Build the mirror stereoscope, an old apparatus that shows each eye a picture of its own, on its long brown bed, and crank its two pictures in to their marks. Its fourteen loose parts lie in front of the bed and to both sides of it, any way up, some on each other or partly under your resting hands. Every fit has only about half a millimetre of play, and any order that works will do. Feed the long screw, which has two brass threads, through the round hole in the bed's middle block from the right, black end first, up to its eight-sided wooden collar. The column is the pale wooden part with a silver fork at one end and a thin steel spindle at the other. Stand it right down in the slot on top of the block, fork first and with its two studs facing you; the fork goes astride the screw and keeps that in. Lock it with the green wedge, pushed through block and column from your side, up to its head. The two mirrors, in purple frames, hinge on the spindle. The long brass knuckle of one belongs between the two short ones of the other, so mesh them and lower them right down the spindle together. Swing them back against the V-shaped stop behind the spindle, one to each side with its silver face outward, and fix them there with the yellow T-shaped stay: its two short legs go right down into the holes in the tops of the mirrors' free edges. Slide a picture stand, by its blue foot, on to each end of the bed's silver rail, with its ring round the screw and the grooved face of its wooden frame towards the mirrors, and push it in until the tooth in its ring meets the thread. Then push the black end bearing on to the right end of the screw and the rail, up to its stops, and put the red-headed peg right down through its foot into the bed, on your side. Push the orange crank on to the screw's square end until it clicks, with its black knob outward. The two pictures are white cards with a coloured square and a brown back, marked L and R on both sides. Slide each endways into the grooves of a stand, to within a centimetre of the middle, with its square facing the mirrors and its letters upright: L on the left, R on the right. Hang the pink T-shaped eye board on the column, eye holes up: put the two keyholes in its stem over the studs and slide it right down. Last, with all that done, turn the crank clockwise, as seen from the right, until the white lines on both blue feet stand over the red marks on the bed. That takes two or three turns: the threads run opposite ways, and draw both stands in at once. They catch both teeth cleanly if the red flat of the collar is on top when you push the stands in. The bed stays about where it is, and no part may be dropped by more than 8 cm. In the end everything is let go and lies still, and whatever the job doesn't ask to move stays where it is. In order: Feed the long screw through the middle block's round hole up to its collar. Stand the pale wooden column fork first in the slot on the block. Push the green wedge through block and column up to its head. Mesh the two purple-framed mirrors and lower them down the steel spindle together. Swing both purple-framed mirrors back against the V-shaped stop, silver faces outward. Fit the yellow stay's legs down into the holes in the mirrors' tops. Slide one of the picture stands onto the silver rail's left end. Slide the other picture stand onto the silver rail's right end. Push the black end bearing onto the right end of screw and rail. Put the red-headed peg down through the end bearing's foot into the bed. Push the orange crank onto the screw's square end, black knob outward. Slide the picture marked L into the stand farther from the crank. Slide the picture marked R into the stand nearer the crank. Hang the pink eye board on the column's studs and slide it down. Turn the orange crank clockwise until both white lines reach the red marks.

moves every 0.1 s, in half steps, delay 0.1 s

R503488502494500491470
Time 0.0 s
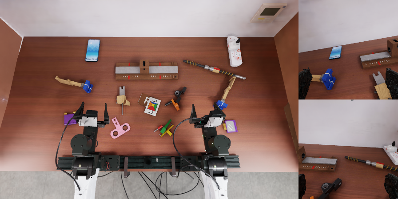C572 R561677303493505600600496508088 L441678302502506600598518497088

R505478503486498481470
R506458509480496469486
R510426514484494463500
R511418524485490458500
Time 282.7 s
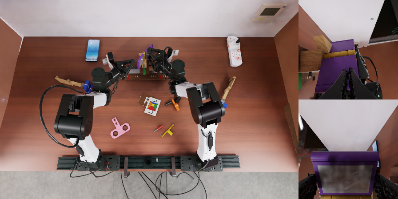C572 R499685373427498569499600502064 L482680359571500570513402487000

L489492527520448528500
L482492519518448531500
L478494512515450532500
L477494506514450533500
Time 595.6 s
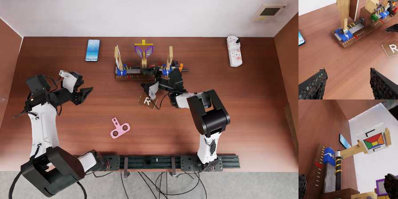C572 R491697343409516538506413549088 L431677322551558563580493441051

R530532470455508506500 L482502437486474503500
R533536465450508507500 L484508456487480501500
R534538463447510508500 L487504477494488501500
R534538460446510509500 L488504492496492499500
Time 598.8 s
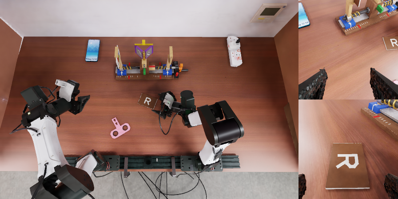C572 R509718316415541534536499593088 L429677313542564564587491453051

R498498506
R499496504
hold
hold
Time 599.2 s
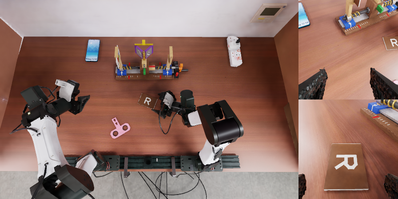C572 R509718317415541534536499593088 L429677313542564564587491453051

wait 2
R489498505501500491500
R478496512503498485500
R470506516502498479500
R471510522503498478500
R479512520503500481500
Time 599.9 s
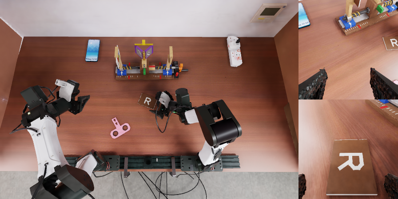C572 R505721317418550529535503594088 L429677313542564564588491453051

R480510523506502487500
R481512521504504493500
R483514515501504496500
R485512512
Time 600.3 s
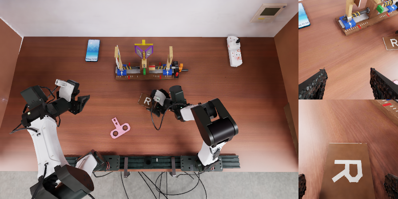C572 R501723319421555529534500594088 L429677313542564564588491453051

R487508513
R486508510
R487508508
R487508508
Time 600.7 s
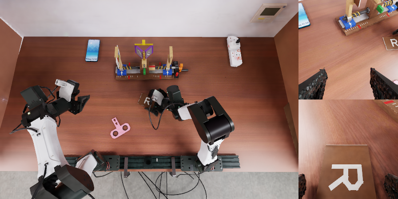C572 R499725321422555529535500594088 L429677313542564564588491453051

R486508510
R490506508
R495502504
hold
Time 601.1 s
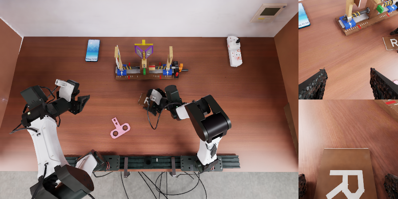C572 R497726322422555529535500594088 L429677313542564564588491453051

hold
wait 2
R501502503501502498460
R500502500501500498460
R500504500500500500460
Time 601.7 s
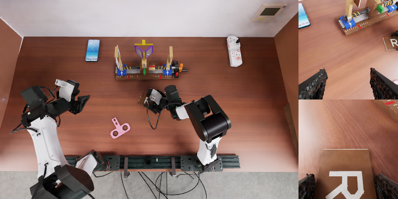C572 R497726322422555530536500593066 L429677313542564564588491453051

R502502501500500500460
R503502499500500500460
R501502498500500500460
R501464498501498503490
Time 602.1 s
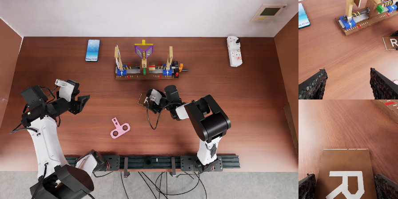C572 R497726322422555530536499593065 L429677313542564564588491453051

R501424496501496506490
R501412498502498504490
R496408507507498504490
R493432510508498506490
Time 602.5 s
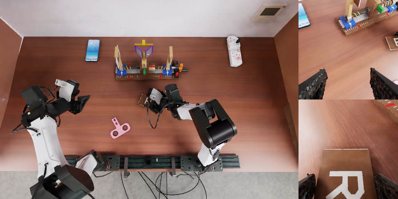C572 R498721320423558528536503593065 L429677313542564564588491453051

R493452510508500506490
R496464507508500506490
R497466508507500504490
R496466507507498504490
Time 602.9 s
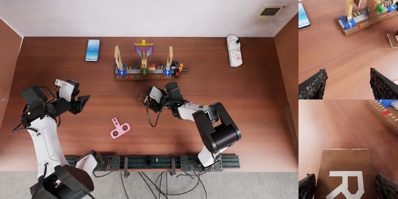C572 R498718321423557528536502593065 L429677313542564564588491453051

R496466507507498504490
R496468507508498506490
R497480505505498503490
R499492502
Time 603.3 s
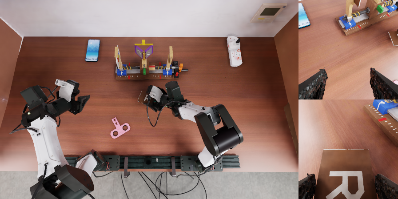C572 R498714321423556530536500593065 L429677313542564564588491453051

R498496499
hold
hold
hold
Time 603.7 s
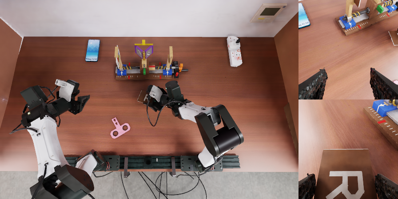C572 R497714321422555530536500593065 L429677313542564564588491453051

hold
hold
hold
R509498489506494499490 L522496510496510495500
R519494479510490499490 L545492518489518491500
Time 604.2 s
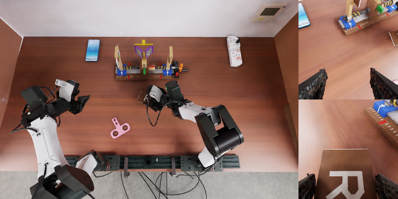C572 R497713321422555529535500594065 L429677313542564564587490453051

R518478469518482502490 L570490518482526483500
R518472459521476504490 L585496509477530477500
R513484463515478503490 L567498504482522481500
R509482458517476504490 L567498497481520482500
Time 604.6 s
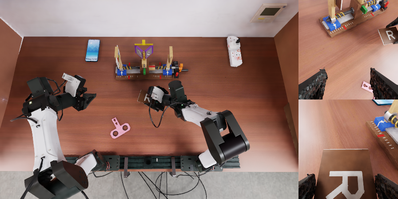C572 R498706319417549528527490596065 L438675314554566552580480443051

R509478453521474504490 L575498488475522483500
R505462450526470508490 L585498480471524483500
R502454451529468510490 L585498477467524485500
R503456449529468510490 L584496475467526485500
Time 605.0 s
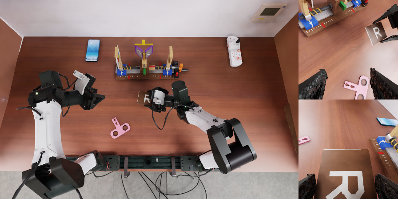C572 R497697315412541523514476596065 L450673311564568536571466438051

R506462444530470508490 L586494476466528487500
R508486455518478505490 L559498487478518490500
R511490455518480505490 L559496484475518491500
R515494452519478503490 L567492472470522492500
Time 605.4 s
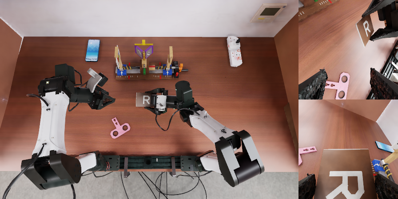C572 R496686309406531517503459591065 L461671306571569516560453435051

R515502460513484502490 L557496480477518492500
R513494458518482505490 L558496478476518493500
R516498455518482505490 L561492471471520493500
R515502460514484504490 L554494476474518495500
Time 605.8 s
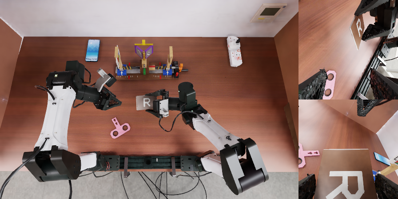C572 R497681304404526511496447585065 L470669302573568500552444436051

R514502461514486504490 L547498481477514494500
R514508464512486503490 L543498478478514497500
R514510464511488502490 L544498477478514497500
R513512470509490501490 L538500482481512497500
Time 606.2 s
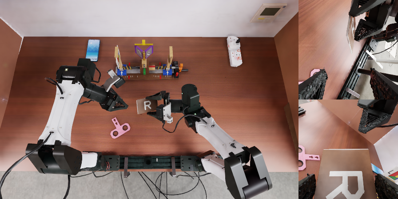C572 R498676299402521506491437577065 L477667297573567486546437438051

R512518475504492501490 L533508486485506497500
R512522479501494498490 L530512491488504497500
R511526483498496499490 L528516490489502498500
R510524485498498499490 L526520491489502498500
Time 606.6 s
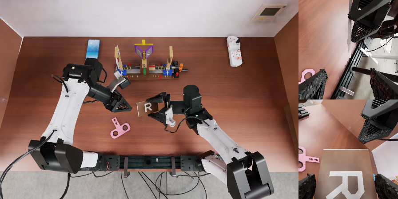C572 R499674296402518502489431571065 L480666295573566480544434439051

R510524485498498499490 L525522488489502498500
R510522485498498499490 L524522485489502498500
R511522488 L522520486489502498500
R508526491 L517516485489502498500
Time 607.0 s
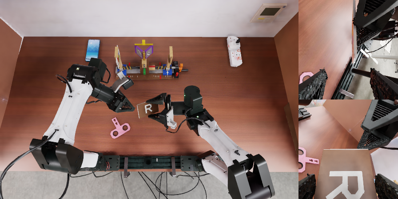C572 R499673294401517501488428568065 L483667295572566479543433440051

R509530494492502497490 L512514486491502499500
R508532496491502496490 L511514488492502497500
R508532496491502496490 L509514489492502497500
R508532496491502496490 L509512489494502498500
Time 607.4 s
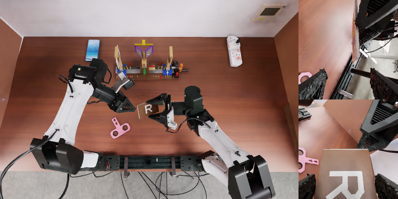C572 R500673294401517500488427568065 L484668295573565478543432441051

R507526497492502497490 L508508491
R503518499494502498490 L506506494
R500512500 L502504497
R499508502
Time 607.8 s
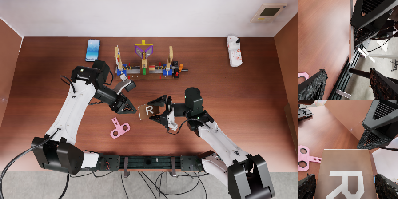C572 R501676293402518501488429570065 L485669294573564476543431442051

R499504502
hold
hold
hold
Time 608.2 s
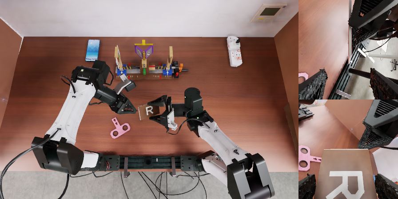C572 R501676293402518500488430570065 L485669294573564476543430442051

L513510494
L524518489
L524516485
L521512487
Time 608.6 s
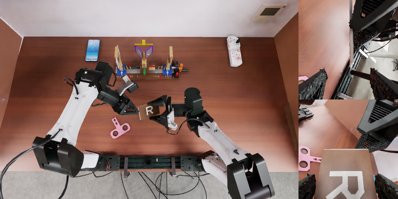C572 R501676293402518501488430571065 L487672293573565476542431440051

L517510492
L516510491
L513508492
L510506492
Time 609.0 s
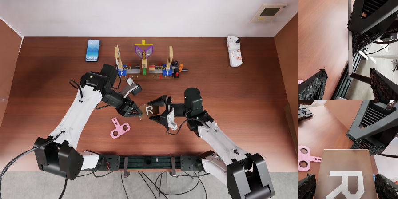C572 R501676293402518501488430571065 L491674292572565476542431441051

L511506495
L511508495
L511506495
L506502494
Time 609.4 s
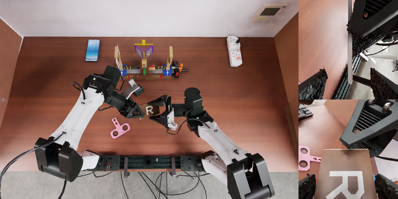C572 R501676294402518501488430571065 L493676291573565476542431441051

L502498497
hold
hold
hold
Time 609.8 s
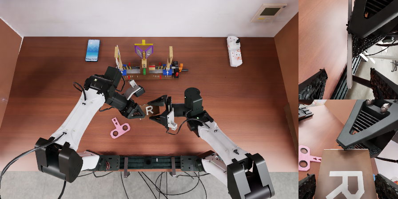C572 R501676294402518501488430571065 L493677291572565476543431442051

hold
L500498500500500500460
L500500500500500500460
L500500500500500500469
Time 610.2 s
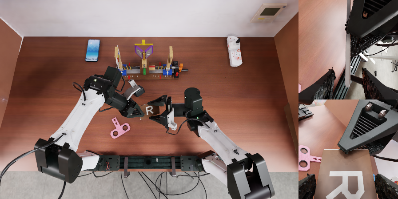C572 R501676294402518501488430571065 L493676291573565476543431442021

L500500500500500500487
hold
hold
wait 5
R502500501500500500515
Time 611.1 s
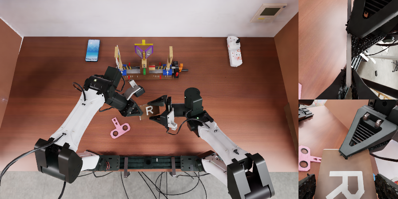C572 R501676293402518501488431571065 L493676291572565477543431442003

R502500501500500500515
R500500500500500500512
hold
hold
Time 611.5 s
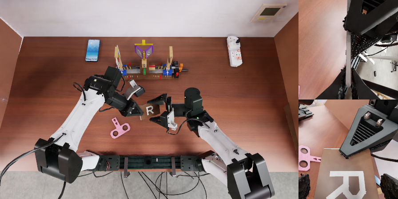C572 R501676293402518501488430571079 L493676290573564476542430442003

L497502501
R521486504502500501500 L497502501
R542472509506500502500
R544466506509498504500 L497502501
R532460502517494507500 L496502502
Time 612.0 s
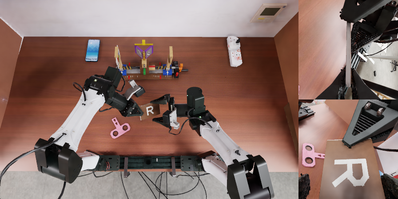C572 R505678294402521502488435575079 L493676290573564476542430442004

R519464496517492507500 L496502502
R517466497514494507500
R517468497513494506500
R516470498512494508500
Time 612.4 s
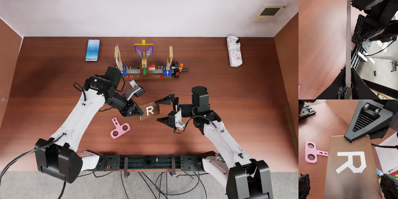C572 R509678293402521502488435575079 L493676290573564476543430442004

R516470501514494507500
R512468501513494506500
R505468503513496506500
R501466506514496507500
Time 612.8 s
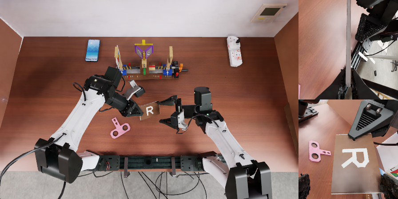C572 R511679292402521501487435575079 L493676290572565476543431442004

R501468506510496507500
R501470506510496507500
R501468506510496507500
R501476503507498504500
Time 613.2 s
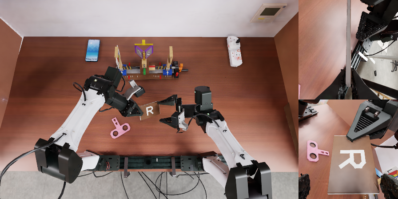C572 R511677293402520501487432572079 L493676290572565476543431442004

R500484500
R500492500
R500496500
hold
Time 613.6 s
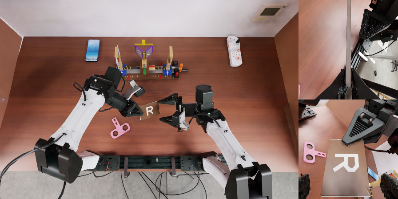C572 R511675293402518501488430570079 L493676290572565476543431442004

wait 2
R507510529489508498500 L502512516502498511497
R513522557480516494500 L503526531503498521497
R512526558480516494500 L503528536502496523497
R516526566479520491500 L509534540503494528497
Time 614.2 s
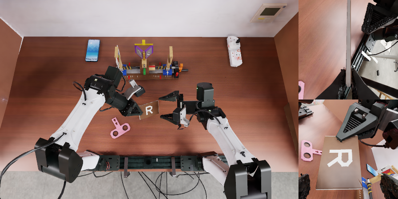C572 R513675298402519504490433574079 L493678292569568477546434441004

R524522576481522492500 L512538539502490533497
R527520583481524492500 L513538542504488534497
R532518582482524495500 L512540547504484537497
R535512581483524496500 L514542550506480538497
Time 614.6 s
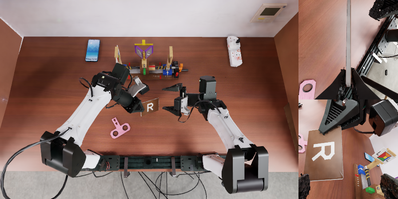C572 R516677309403521512497440580079 L494682297559578481556443440004

R530510570485520497500 L513536545507480533497
R531518569482520498500 L513532542506478531497
R536528572481522497500 L514530543509478530497
R541532575479524496500 L516528544510478528497
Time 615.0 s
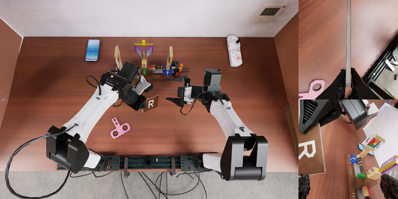C572 R522676320405522520505446584079 L496687302548587488567455441004

R543538577478524497500 L518526546513476528497
R545538576479526498500 L519526551515472527497
R546540572478524497500 L519522551517472526497
R548544568475524498500 L520522552517470526497
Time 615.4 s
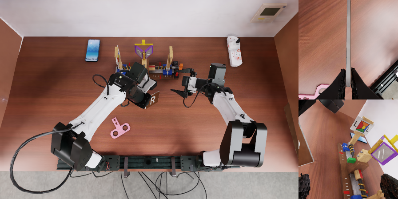C572 R529679332408525530515453587079 L499690307538593498576468444004

R551546571477526499500 L523520556518470524497
R550548565477524499500 L524518557519470522497
R554550563477524499500 L524514557523468520497
R556550564478524500500 L527512557525466519497
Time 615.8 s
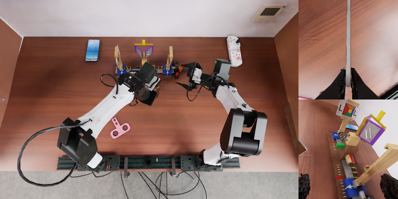C572 R537684343412527538526461589079 L503692313528595510584481450004

R555552558478524500500 L527508554525466517497
R553554554477524502500 L533506558530462516497
R552552552480522501500 L537504563534460513497
R536542536486516500500 L544498563538456511497
